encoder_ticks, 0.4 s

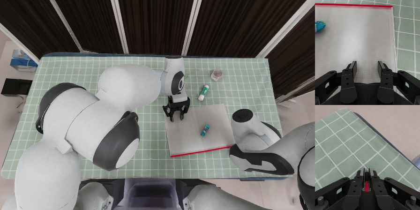R joints -38 9 5 -160 -69 141 118, 210 -480 27, -37 -44 -82, -77 64 0, 9. L joints -29 40 -7 -104 -24 117 103, 388 -132 23, -56 -14 -81, -23 97 -1, 41. Camera 155 -19 878, 33 -1 -94, 3 -100 2
1615,2152,2110,226,1259,3653,3385,9,1720,2509,1971,869,1775,3377,3221,41

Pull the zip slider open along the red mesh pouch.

1614,2154,2109,227,1256,3653,3389,30,1720,2514,1973,870,1777,3386,3223,41
